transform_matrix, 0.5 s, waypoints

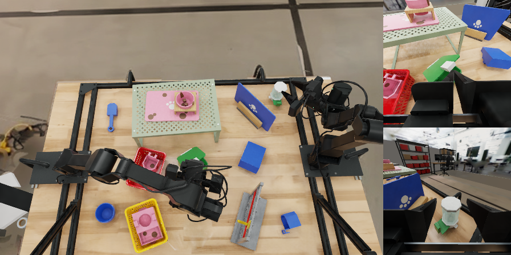R 278 -374 115, 69 69 -20, 71 -71 1, 60. L -33 -6 112, 76 -20 -62, -26 -97 0, 0. Camera -308 7 1020, 43 0 -90, -2 -100 -2
right matrix: 0.138 0.708 0.693 0.278 0.146 -0.707 0.692 -0.374 0.980 0.006 -0.201 0.115; gripper: 0.060
left matrix: 0.600 -0.255 0.758 -0.033 -0.156 -0.967 -0.202 -0.006 0.785 0.003 -0.620 0.112; gripper: 0.000

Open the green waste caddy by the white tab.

right matrix: 0.143 0.705 0.694 0.278 0.150 -0.709 0.689 -0.375 0.978 0.005 -0.207 0.115; gripper: 0.061
left matrix: 0.594 -0.265 0.759 -0.003 -0.161 -0.964 -0.210 0.012 0.788 0.002 -0.616 0.145
